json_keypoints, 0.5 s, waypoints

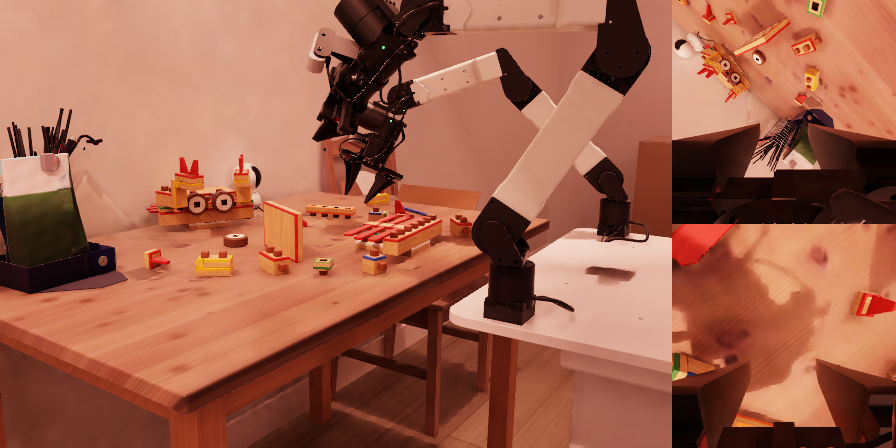R 519 -106 85, 31 30 -90, 48 77 42, 53. L 309 317 271, 76 -12 -64, -37 73 -57, 47. Camera -296 1139 334, 56 -80 -21, -82 -58 0
{"right": {"points": [482.3, -141.8, 193.0, 501.8, -133.8, 69.3, 537.0, -77.8, 100.1]}, "left": {"points": [218.3, 330.4, 348.2, 297.1, 341.3, 252.2, 321.9, 291.8, 290.6]}}

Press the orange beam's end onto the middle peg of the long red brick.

{"right": {"points": [522.3, -188.6, 178.0, 585.7, -197.1, 70.0, 584.8, -126.2, 88.9]}, "left": {"points": [218.1, 330.2, 348.0, 296.7, 341.2, 251.8, 321.7, 291.4, 290.5]}}
